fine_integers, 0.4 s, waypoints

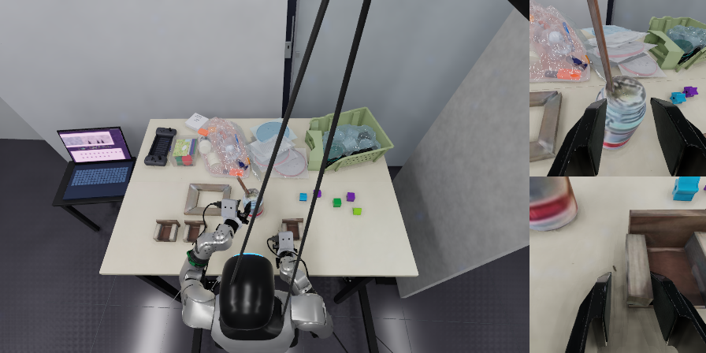R 295 -96 23, 90 5 -43, 6 -100 1, 32. L 356 47 176, 90 -33 -28, -27 -94 21, 37. Camera -97 -40 1034, 55 1 -84, 0 -100 -1
29534,-9579,2329,-26341,-831,-16647,3216,35609,4689,17590,22701,-1388,16348,3679

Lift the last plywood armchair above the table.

29905,-11166,6808,-26011,-6380,-14388,3306,27843,-2495,16273,20746,-8067,15255,3808
